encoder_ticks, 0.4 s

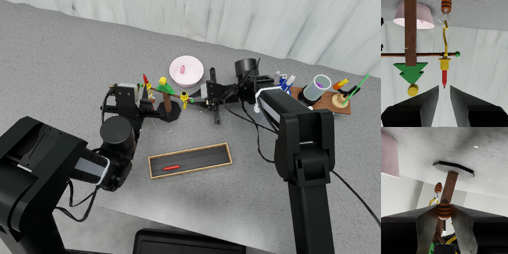R joints 14 158 119 -27 -69 -84, 484 37 68, -10 94 -33, -94 -20 -27, 16. L joints -16 116 32 78 -14 -5, 448 168 174, 99 -4 -14, 3 100 -6, 18. Camera 133 12 743, 36 2 -93, 11 -99 2
2207,3846,3400,1739,1266,1092,16,1861,3365,2409,2938,1888,1988,18

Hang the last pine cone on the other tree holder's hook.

2209,3844,3397,1746,1248,1099,0,1861,3365,2409,2938,1888,1988,17
